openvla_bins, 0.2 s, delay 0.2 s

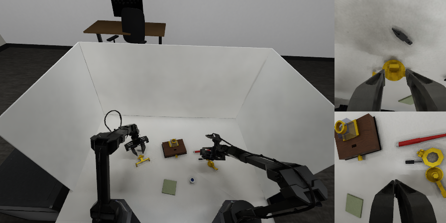R 219 271 891, -36 37 86, 93 26 27, 0. L -182 277 971, 12 86 49, 89 -31 33, 33. Camera 943, 3 -70 -72

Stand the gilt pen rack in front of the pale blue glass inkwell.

128 128 128 128 128 128 0 128 131 130 128 128 128 127
